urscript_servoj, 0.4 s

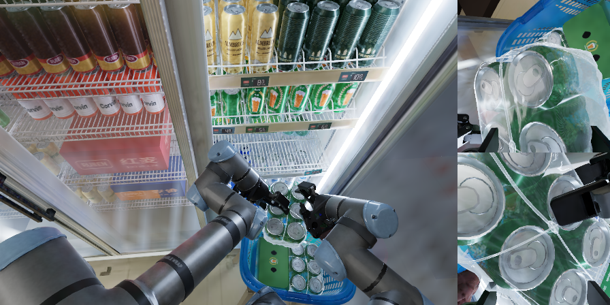R joints 43 -118 135 -120 -57 194, 424 -252 140, 52 24 -82, 68 47 57, 88. L joints 50 -82 112 -135 -128 166, 398 -164 126, -24 -60 -76, 43 63 -64, 88. Camera 73 2 890, 60 0 -80, -1 -100 0
servoj([0.7571, -2.0602, 2.3588, -2.0917, -0.9907, 3.3833]) # right
rq_move(0) # right
servoj([0.8770, -1.4368, 1.9576, -2.3508, -2.2380, 2.8969]) # left
rq_move(0) # left

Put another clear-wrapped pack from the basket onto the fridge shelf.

servoj([0.7878, -1.9832, 2.3042, -2.1151, -1.0068, 3.4169]) # right
servoj([0.8488, -1.4309, 1.9769, -2.5210, -2.1992, 2.8096]) # left
